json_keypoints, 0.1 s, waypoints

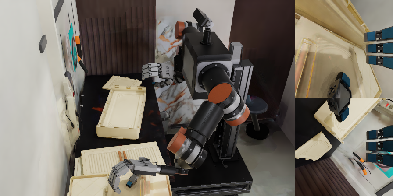R 284 -306 190, 72 -42 -55, -60 2 -80, 68, tips -100 -55 142, -119 -139 144, -91 -155 141, -64 -171 138. L 505 574 143, 38 46 -81, 65 48 58, 67, tips -100 61 138, -116 142 143, -88 157 142, -56 165 137. Camera 501 1559 1322, -9 -82 -56, -99 11 0
{"right": {"points": [197.3, -256.4, 255.8, 310.6, -307.0, 225.0, 257.6, -305.4, 154.3], "thumb": [-99.7, -55.3, 142.0], "index": [-118.6, -139.5, 144.4], "middle": [-91.0, -155.5, 141.4], "ring": [-63.5, -171.2, 138.2]}, "left": {"points": [459.6, 518.6, 239.6, 533.3, 594.5, 168.3, 476.3, 552.5, 117.7], "thumb": [-100.2, 60.7, 138.1], "index": [-116.0, 141.8, 143.2], "middle": [-87.8, 157.1, 141.8], "ring": [-56.0, 164.9, 136.7]}}

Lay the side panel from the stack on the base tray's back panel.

{"right": {"points": [197.0, -257.1, 255.5, 311.3, -307.3, 225.6, 256.7, -305.8, 152.9], "thumb": [-99.2, -55.5, 141.9], "index": [-118.0, -138.6, 144.3], "middle": [-90.4, -154.5, 141.2], "ring": [-62.9, -170.2, 138.0]}, "left": {"points": [448.1, 501.8, 238.5, 523.2, 578.5, 168.0, 463.3, 534.5, 115.3], "thumb": [-100.2, 60.1, 138.5], "index": [-115.4, 140.9, 143.1], "middle": [-87.3, 156.1, 141.6], "ring": [-55.4, 163.9, 136.4]}}
